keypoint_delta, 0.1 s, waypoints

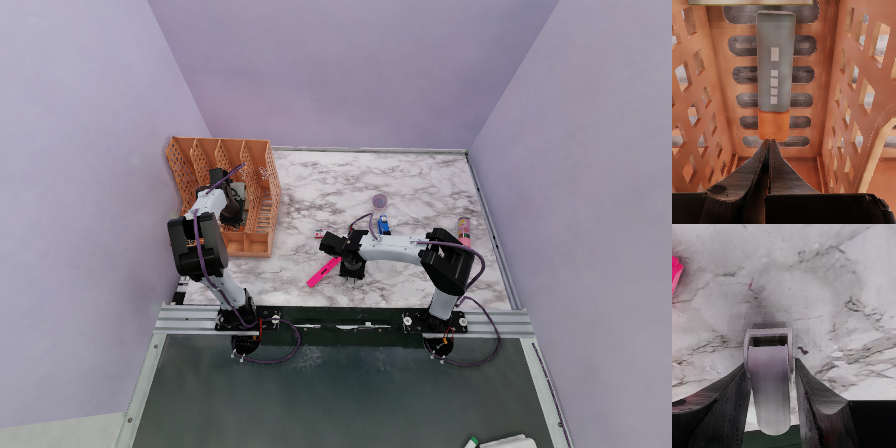R 72 917 326, 8 97 22, 98 -4 -18, 28. L -345 893 510, -2 96 29, 100 3 -4, 0. Camera 939, 2 86 50, 100 -2 0

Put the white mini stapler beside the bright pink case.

R499502497478496510505501505 L498486503497496514497496513
